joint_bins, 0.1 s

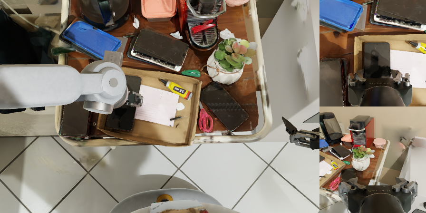R joints -121 73 70 134 19 -31 -37, 298 -339 166, 78 22 -59, 27 -96 0, 102. L joints -19 -53 96 -106 -141 14 -48, 403 100 15, 18 -8 -98, -24 -97 3, 76. Camera 88 23 1002, 28 -2 -96, -8 -100 0

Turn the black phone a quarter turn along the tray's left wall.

128 128 128 128 128 128 128 255 128 128 128 128 128 128 128 227
